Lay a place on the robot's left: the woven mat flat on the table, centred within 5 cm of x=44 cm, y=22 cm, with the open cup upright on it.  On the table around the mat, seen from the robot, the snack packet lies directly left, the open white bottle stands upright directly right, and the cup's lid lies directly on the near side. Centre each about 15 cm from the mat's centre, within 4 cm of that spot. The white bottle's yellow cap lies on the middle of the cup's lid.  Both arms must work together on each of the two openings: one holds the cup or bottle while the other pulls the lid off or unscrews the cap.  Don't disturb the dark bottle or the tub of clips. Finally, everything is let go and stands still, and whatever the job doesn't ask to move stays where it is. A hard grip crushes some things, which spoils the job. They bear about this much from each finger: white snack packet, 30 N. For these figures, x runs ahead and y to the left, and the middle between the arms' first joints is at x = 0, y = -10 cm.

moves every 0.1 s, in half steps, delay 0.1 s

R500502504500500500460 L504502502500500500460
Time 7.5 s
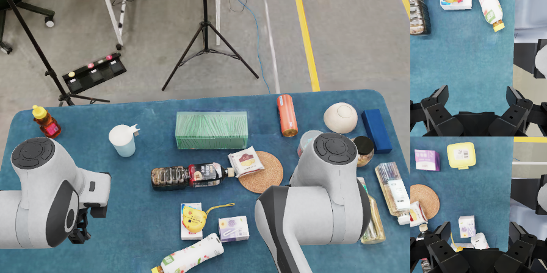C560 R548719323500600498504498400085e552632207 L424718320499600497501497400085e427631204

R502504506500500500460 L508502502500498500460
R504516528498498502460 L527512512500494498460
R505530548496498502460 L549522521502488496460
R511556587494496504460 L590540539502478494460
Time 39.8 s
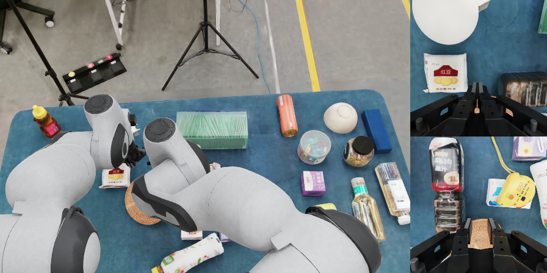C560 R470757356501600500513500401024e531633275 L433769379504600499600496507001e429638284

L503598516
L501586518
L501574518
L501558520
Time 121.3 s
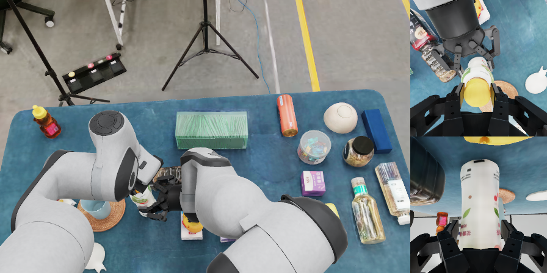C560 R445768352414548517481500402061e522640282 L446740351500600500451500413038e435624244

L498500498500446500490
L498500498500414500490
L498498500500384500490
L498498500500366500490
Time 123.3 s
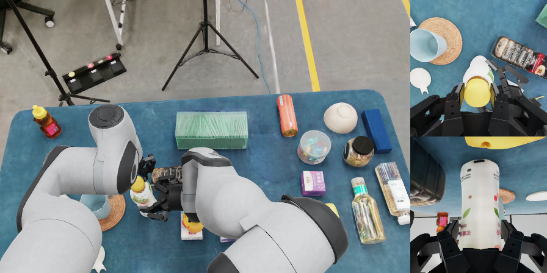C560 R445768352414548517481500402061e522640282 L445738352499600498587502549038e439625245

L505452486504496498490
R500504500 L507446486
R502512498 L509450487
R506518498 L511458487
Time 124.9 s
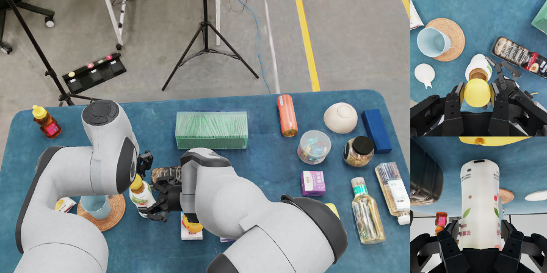C560 R445768351414548517481500402061e522640282 L445730350499600500586501551038e445626237

R500498504 L504504504
R500498504 L504502506
L504502506
L504502506
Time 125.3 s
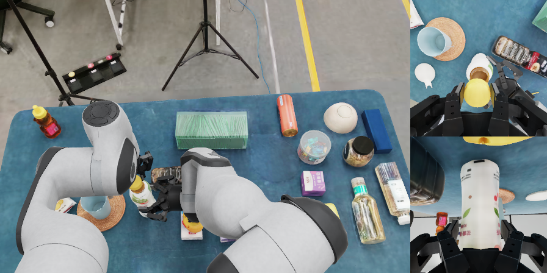C560 R445768351414548517481500402061e522640282 L445730349499600500586501551038e445626237

L504502506
L504502506
L504502506
R498500500500500500524 L498504502
R498500500500500500524 L494506498
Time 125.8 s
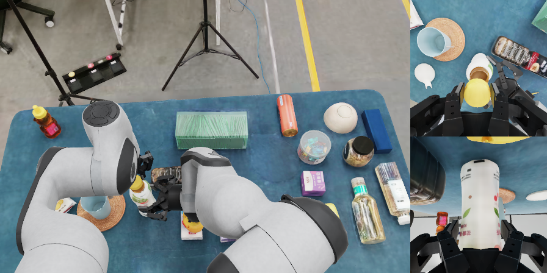C560 R445767352414548517481500402061e522640282 L445730350499600500586501551038e445626237

R498500500500500500524 L471516476
R500502498500500500516 L449524455
R506506494 L414534425
R509510490 L390536401
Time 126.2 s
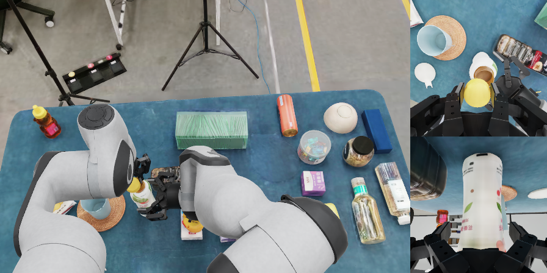C560 R444766353413547517481501402085e522640282 L442733347501600499586500550038e444626236

R519504489 L377536384
R529498486 L373534376506498506490
R553482481 L377540374506500506490
R571464478 L381548375506500506490
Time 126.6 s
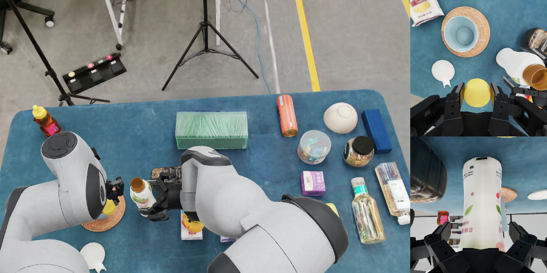C560 R446767352414548517480500402085e523640282 L425740333502600497586499550038e446626229

R590446473 L396564390506500504490
R600434470 L408578402504500504490
R600426466 L434590430
R594424464 L455598453
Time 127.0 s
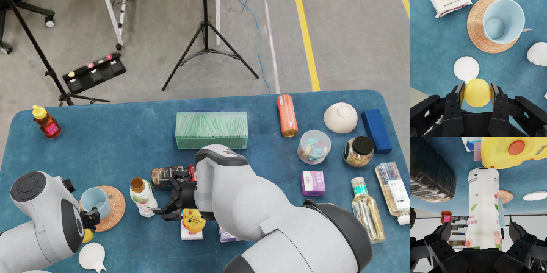C560 R457762351414549517481501402085e529635278 L410751318501600499587499550038e447628224

R582420463 L475606476
R572416464 L490618491
R562412466 L498624500
R558412467 L502626504496500494490
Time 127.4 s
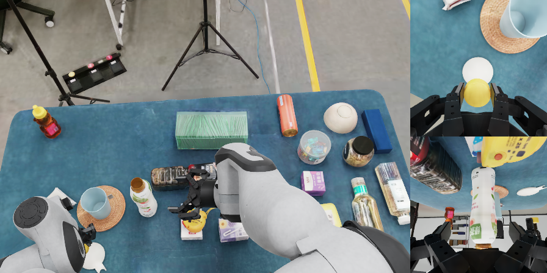C560 R469752349415549517480501402085e539629269 L405765313498600502587501550038e442626232

R552420471 L502616504494498494490
R546430473 L502604504494498496490
R533450476 L504580506496498496490
R523468477 L505560512498498494490
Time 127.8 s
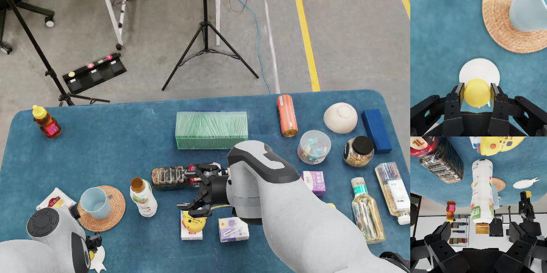C560 R476741347414548517480501402085e546625259 L405780312498600500587502550038e428625252

R513484481 L503536516498498494490
R507494482 L499522516
R505498484 L497510514
R505498486 L495506512
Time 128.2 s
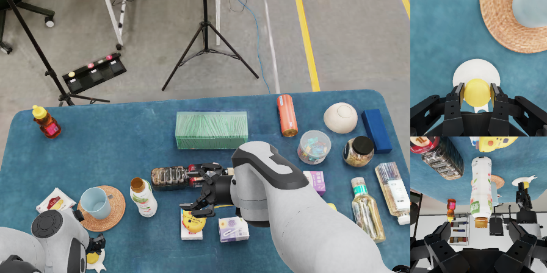C560 R478738346414548518480501402085e548625255 L406786312500600500587500550038e419627260

R505498488 L495504510
R505498488 L496504508
R505496490 L498506506
R502494492 L498506504
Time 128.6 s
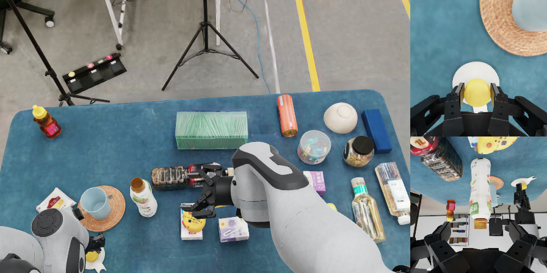C560 R478739346414548517481501402085e548625255 L405786313500600500586500551038e418627260

R500494494 L500506502
R498494496 L500504500
R496498496
R496500498
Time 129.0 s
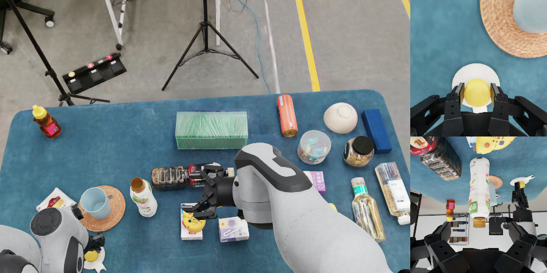C560 R479738345414547517481500402085e549624254 L405787314501600499586500551038e416627261

hold
hold
R500502504
R502502504
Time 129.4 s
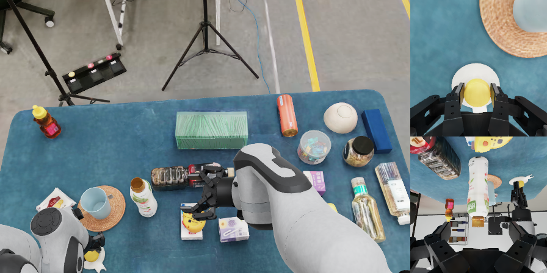C560 R479738344414547517481500402085e549624254 L405787314501600499586500551038e416627261

R500502504
R500502502
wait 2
L500498500
L500500500
L500502498
L500506498
L502506498
L506508500
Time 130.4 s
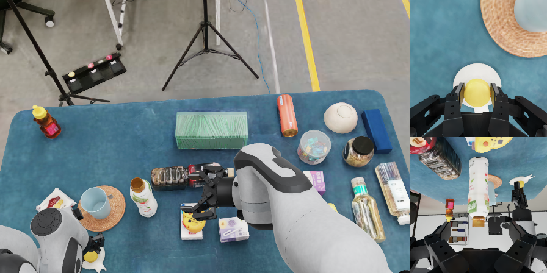C560 R479738345414547517481500402085e549624254 L405787313500600499587501550038e416627261

L510508501
L514508503
L514508503502500498521
L514508503502500498521
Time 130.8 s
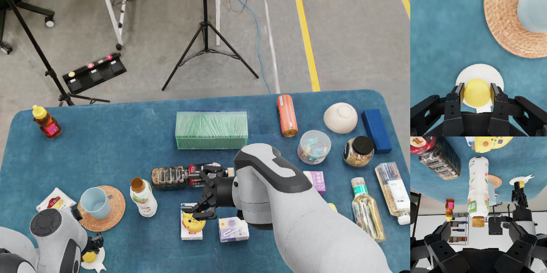C560 R479738345414547517481500402085e549624254 L404787313499600499586501550038e415628261

L512508501500498498521
L508506498500498498516
L504504498
hold
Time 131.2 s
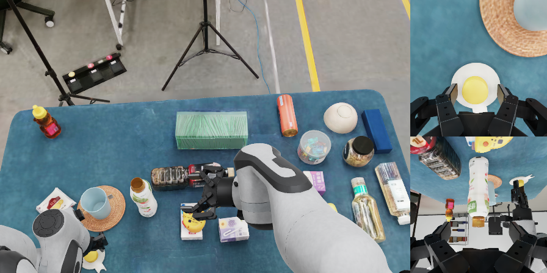C560 R479738345414547517481500402085e549624254 L406788313500600500586500551059e415628262

hold
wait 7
L498494500
L498490500
L494468502
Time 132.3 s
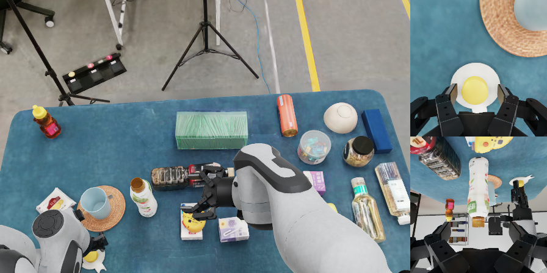C560 R479738344414548517481500402085e549624254 L406788313500600500586500551060e415628262

L490444501
L476400499e647472385
L464360496498504506500e682476339
L460322500500506508500
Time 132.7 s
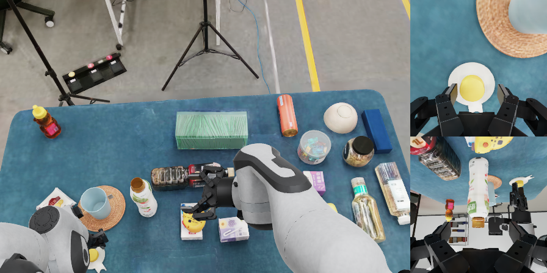C560 R479738344414548517481500402085e549624254 L406784314504600499585498552060e422627257

L466302504504504508500
L472302502506504506500
L480310499506504502500
L490344495506504498500
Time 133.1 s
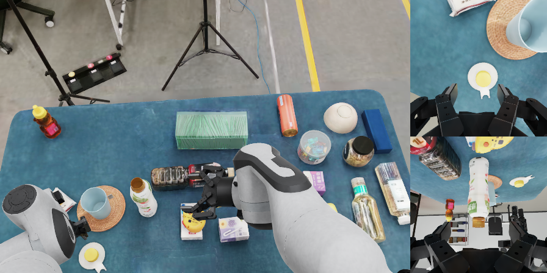C560 R479738345414548517481500402085e549624254 L399758316499600497585502552060e444626235

L496374496504504496500
L502420494502504496500
L504454494500506496500
L506478492500506496500
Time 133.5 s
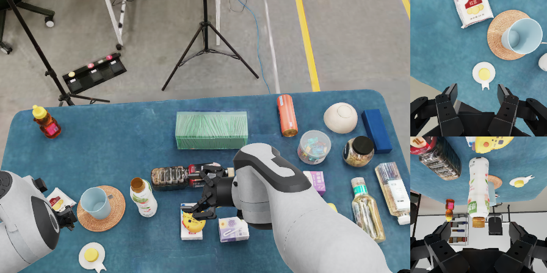C560 R479738345414548517481500402085e549624254 L397740317499600500585501553060e454630222

L507490490498506498500
L507492490498506498500
L507492490498506498500
L507492490498506498500
L507492490498506498500
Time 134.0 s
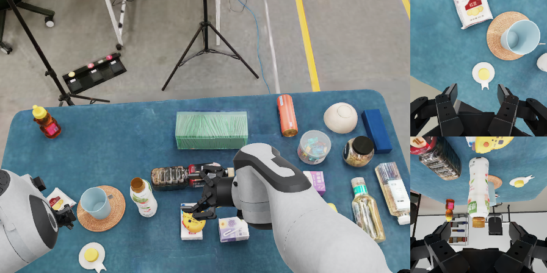C560 R479738345414548517481500402085e549624254 L397739317499600500585501553060e455631221

L504490492500506498500
L502490494
L500492496
L500494498
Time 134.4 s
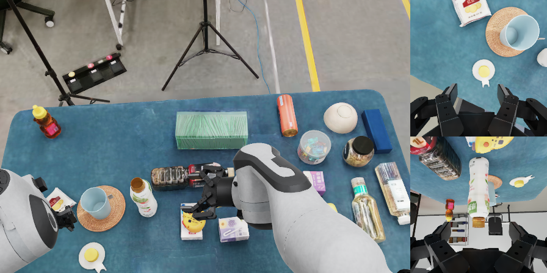C560 R479738345414548517481500402085e549624254 L398738316499600499587501550060e455631221

hold
hold
L504506500
L504506500
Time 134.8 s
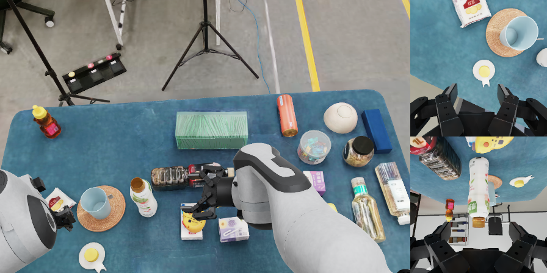C560 R479738345414548517481500402085e549624254 L398737316500600500586500550060e457632220

L502506500
L502506500
L500504500
hold
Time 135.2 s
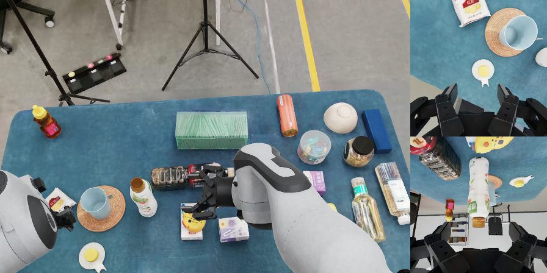C560 R479738345414548517481500402085e549624254 L398737316500600500586500550060e457632220

hold
hold
hold
hold
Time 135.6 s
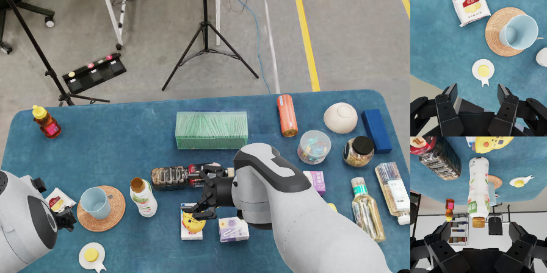C560 R479738345414548517481500402085e549624254 L398738315500600500586500550060e457632220

hold
hold
hold
hold
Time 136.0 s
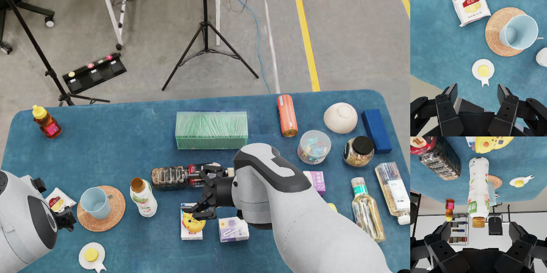C560 R479738345414548517481500402085e549624254 L398738315500600500586500550060e457632220

hold
hold
hold
hold
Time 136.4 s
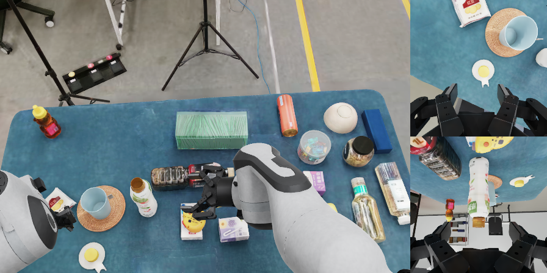C560 R479738345414548517481500402085e549624254 L398737316500600500586500550060e457632220

done
